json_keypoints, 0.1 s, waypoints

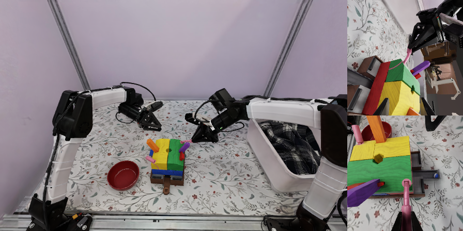R 283 -67 141, -3 71 -70, 99 -8 -12, 12. L 337 86 156, -42 -87 -26, -41 -7 91, 40. Camera -172 9 649, 77 2 -64, 2 -100 -1
{"right": {"points": [285.8, -152.2, 225.6, 266.6, -65.6, 143.1, 298.4, -68.1, 139.4]}, "left": {"points": [387.2, 190.8, 187.3, 324.3, 84.3, 183.4, 349.3, 88.6, 128.6]}}

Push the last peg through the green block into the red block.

{"right": {"points": [286.4, -142.2, 227.9, 272.5, -58.9, 142.0, 292.3, -60.2, 139.8]}, "left": {"points": [387.4, 190.6, 186.9, 324.3, 84.4, 182.9, 349.1, 88.4, 128.9]}}
